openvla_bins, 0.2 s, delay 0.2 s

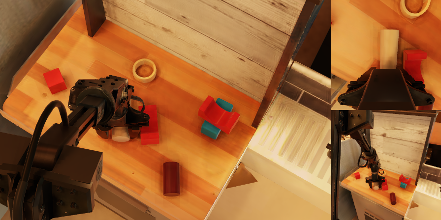R -77 32 873, -1 35 94, 100 -1 2, 38. Camera 844, 0 -37 -93

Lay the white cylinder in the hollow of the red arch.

128 125 120 128 128 126 0
